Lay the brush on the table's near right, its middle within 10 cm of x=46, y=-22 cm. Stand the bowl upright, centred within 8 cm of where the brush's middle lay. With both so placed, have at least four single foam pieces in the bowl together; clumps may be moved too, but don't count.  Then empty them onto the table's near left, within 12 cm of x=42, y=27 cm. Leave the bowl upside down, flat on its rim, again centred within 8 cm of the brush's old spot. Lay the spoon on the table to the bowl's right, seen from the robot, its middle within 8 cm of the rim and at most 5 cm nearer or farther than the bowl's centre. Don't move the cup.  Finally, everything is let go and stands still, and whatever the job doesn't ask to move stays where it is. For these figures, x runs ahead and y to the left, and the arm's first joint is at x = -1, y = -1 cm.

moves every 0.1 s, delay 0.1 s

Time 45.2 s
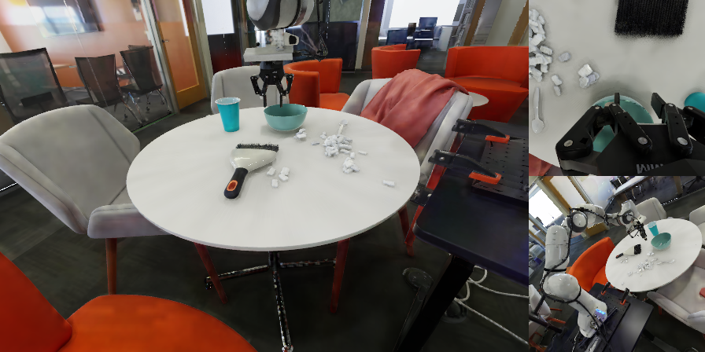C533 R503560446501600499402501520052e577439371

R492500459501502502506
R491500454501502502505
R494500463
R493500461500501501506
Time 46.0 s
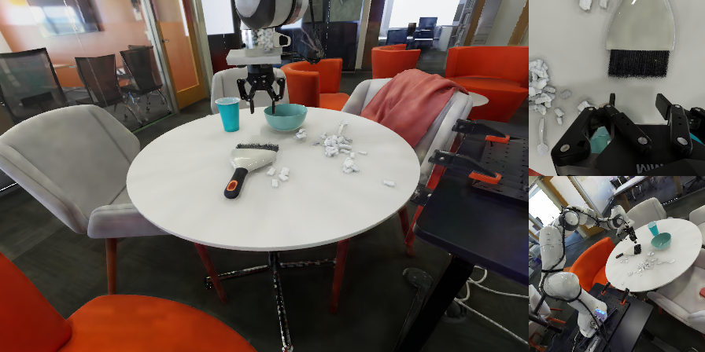C533 R494559424501600500402501522064e575433361

R492500461500501502506
R490500457501501502506
R493500465
R492500463501501501506
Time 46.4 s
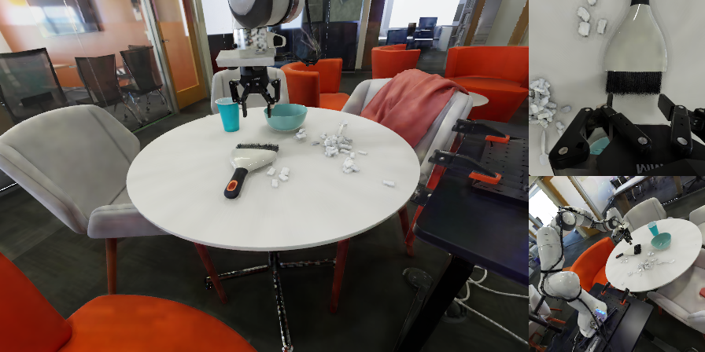C533 R490559413501600500402501522070e574431356

R491500461500501501506
R489499457500502501505
R493500466
R492501464500501501507
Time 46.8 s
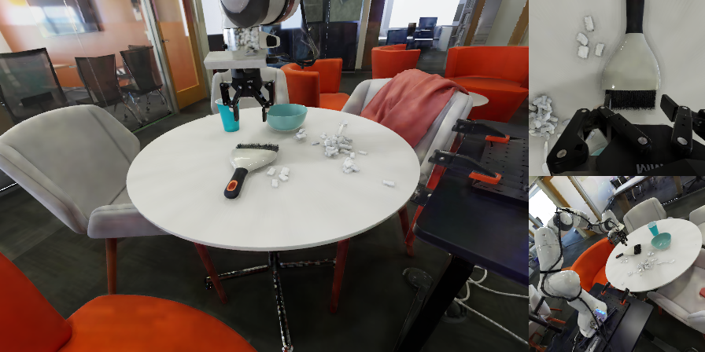C533 R486558402501600500403501523076e573430351

R492502462500501501507
R489502458500501502506
R492502466
R493511468500501502504
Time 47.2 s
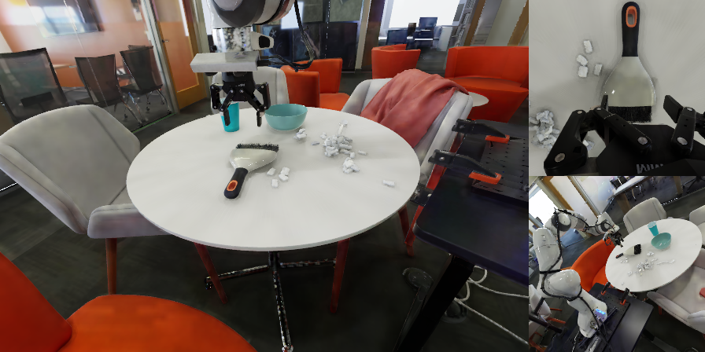C533 R482558391501600500403501524083e572429347

R495519472500501501505
R495524475
R494526478
R494523485
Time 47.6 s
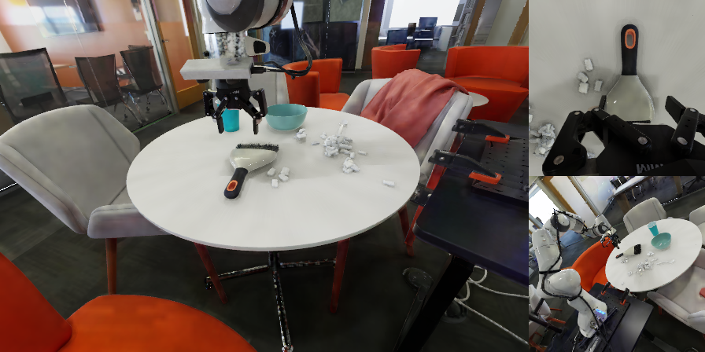C533 R481561383501600499403502524088e571430344

R495524491
R496523496
R496522499
R496521499
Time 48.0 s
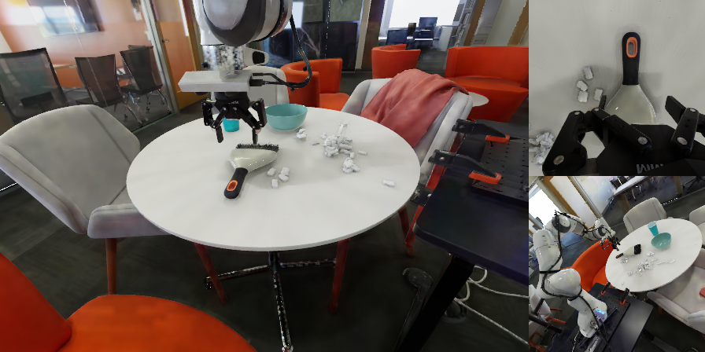C533 R481565381502600500403502524088e569432343

R495521499
R494520498
R494520498
R493519499
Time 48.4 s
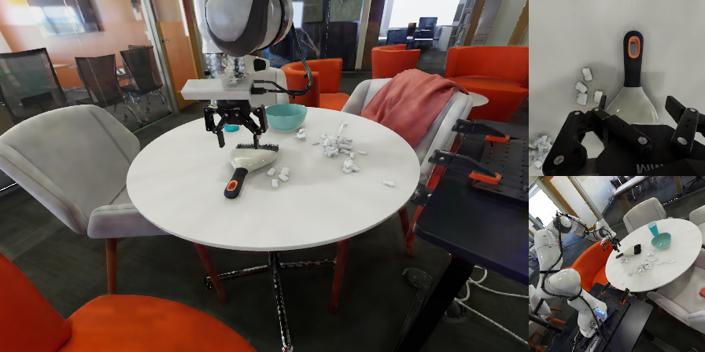C533 R481568381502600500403502524088e568433343

R493516499
R494513499
R494511499
R494510499
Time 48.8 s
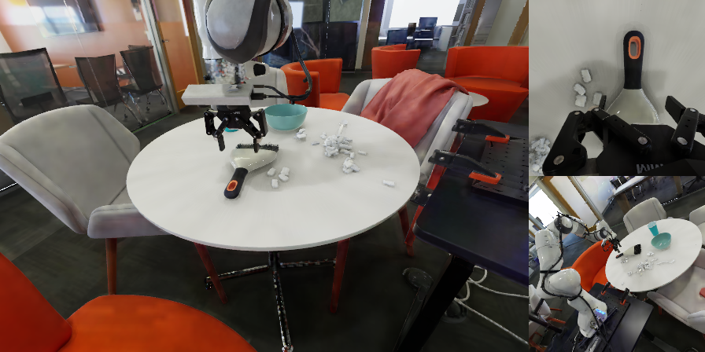C533 R481570381502600500403502524088e568435343

R494510499
R494510499
R495510499
R495510499
R496509499
R496508500
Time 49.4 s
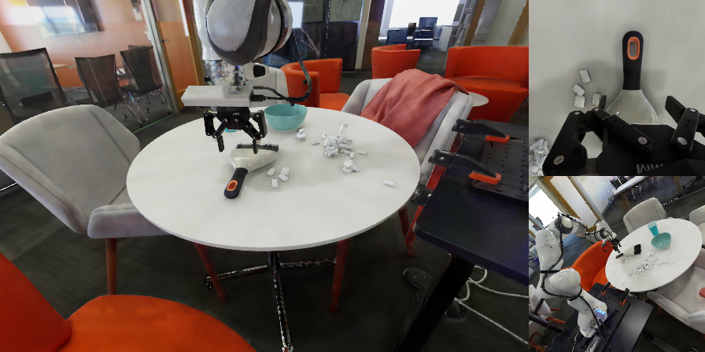C533 R480570381501600500403501524088e567435343

R496506500
R497505500
R497504500
R497504499
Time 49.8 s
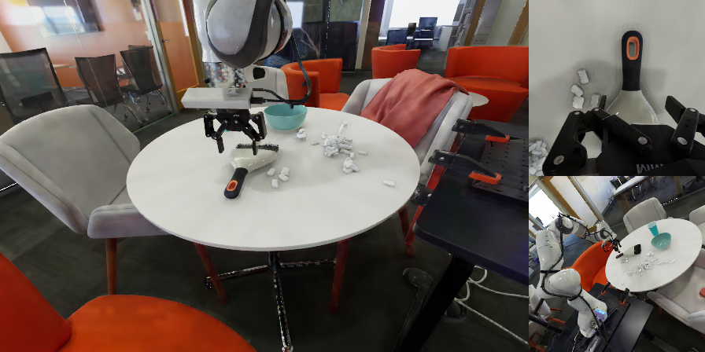C533 R480571381501600501403501524088e567436343

R498504499
R498504499
R498504499
R498504500
R498504500
R498504500
R498504499
R498504499
R498504499
R498503499
R498502499
R499502499
R498514491499501501480
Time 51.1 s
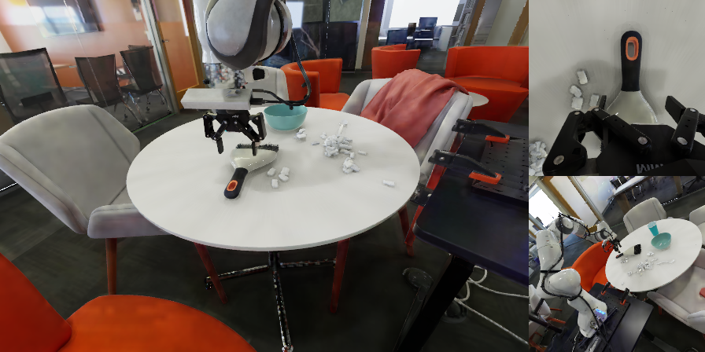C533 R479571381501600500403501524088e567437343

R497526483499501501480
R498536484500501501478
R498542489500500501487
R499536496
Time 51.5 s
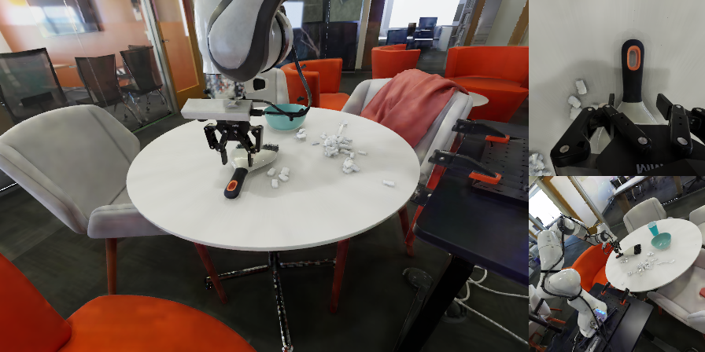C533 R479579376500600500403500525062e565440343

R498529500
R497517501500500500460
R496508501500500501460
R496502501500500501460
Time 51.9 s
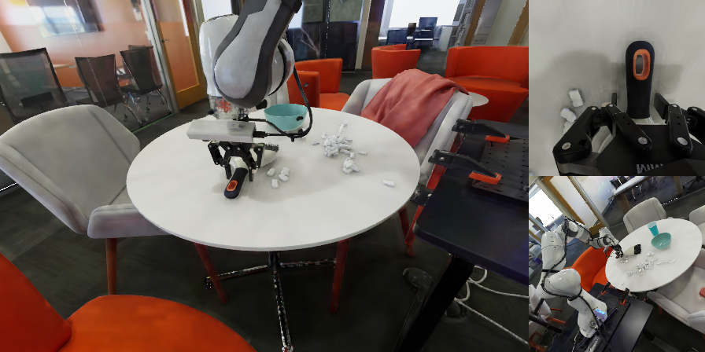C533 R479586376500600500403500524050e563445343

R498500501500500501460
R499500500500500500461
R499500500500500500464
R499500500500500500464
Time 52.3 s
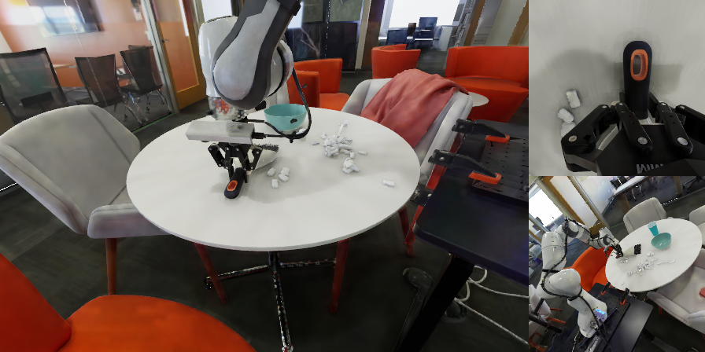C533 R479586376500600500403500524037e563445343

R500500500500500500464
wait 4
R500485500
R500471500
R501451500
R504433500
R509430499
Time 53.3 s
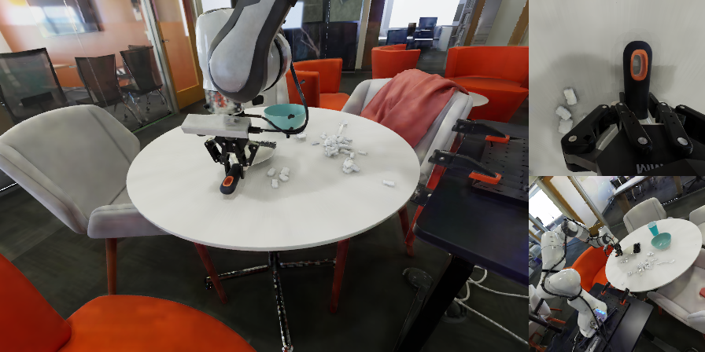C533 R476579377497600500403497525037e564442343

R514433497
R517454496
R519473497500499497490
R518487498501499497490
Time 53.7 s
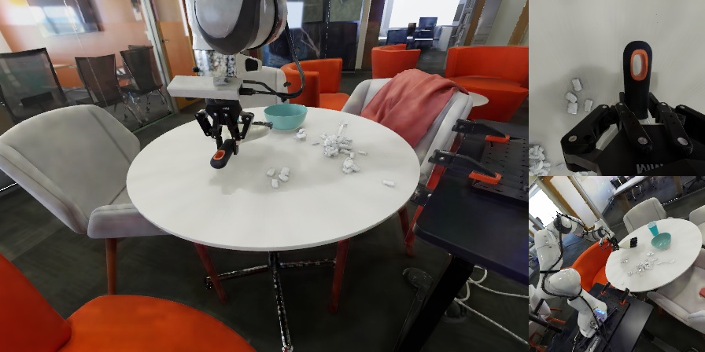C533 R475564377497600499403497525037e568434342

R517494499501499497490
R515495500501499497490
R513493500501499497490
R511492500
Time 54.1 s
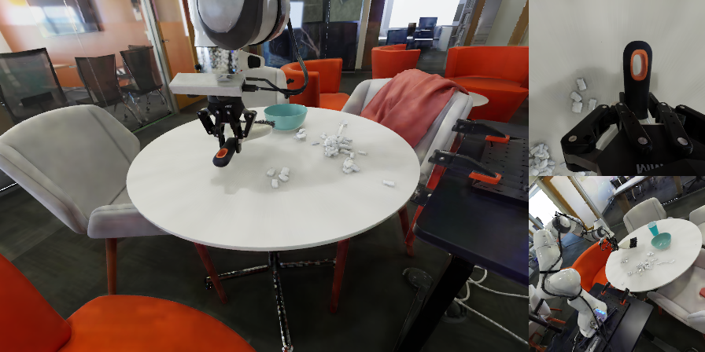C533 R476565376498600499403498526037e569432342

R511492500
R511492500
R511492500
R511492500
R511492500
R510492500
R508493500
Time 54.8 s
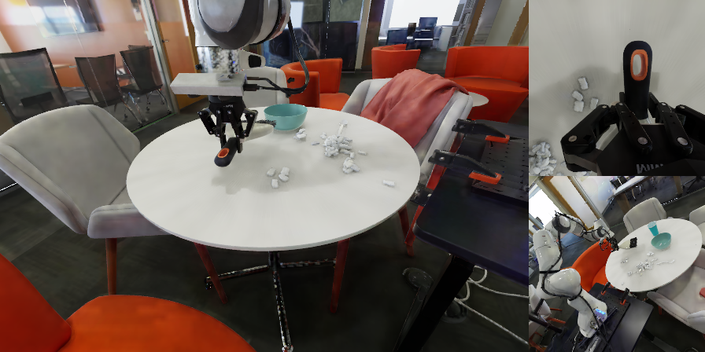C533 R478564377499600499403499525037e569431342

R505495499
R503497500
hold
hold
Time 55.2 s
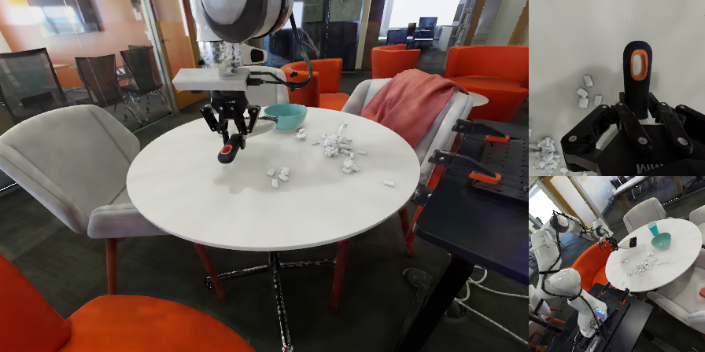C533 R479562376500600499403500524037e570430341

R499502500
R498502500
R498502500
R498502500
R498502501
R498502501
R497502501
R511502506
R526502511
R529502512
